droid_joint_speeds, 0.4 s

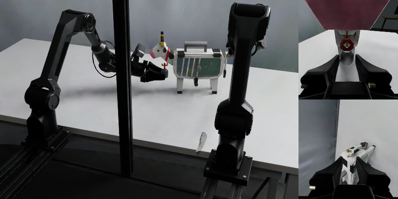R joints 2 98 -66 49 32 31, 449 -239 189, 63 36 -69, -68 -18 -71, 31. L joints -9 129 -66 70 -61 -30, 416 14 74, 23 -95 -21, -97 -24 1, 37. Camera -943 -322 740, 84 24 -49, 27 -96 0

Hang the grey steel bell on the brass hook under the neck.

[0.00, 0.00, 0.00, 0.00, 0.00, 0.00, 0.70, 0.19, -0.15, 0.15, 0.18, -0.09, -0.03, 0.62]
